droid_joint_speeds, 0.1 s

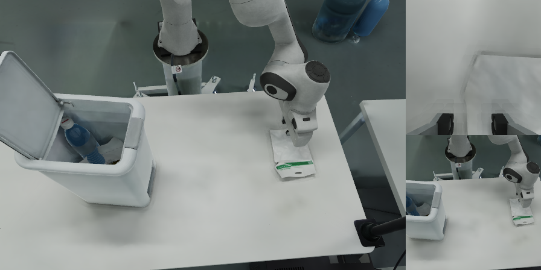R joints 12 38 21 -118 -27 151 7, 478 324 33, 0 -1 -100, 100 1 0, 35. Camera 915 -42 859, -47 8 -88, 15 99 1

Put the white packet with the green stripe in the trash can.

[0.04, 0.09, -0.05, 0.03, -0.04, 0.06, 0.03, 0.52]
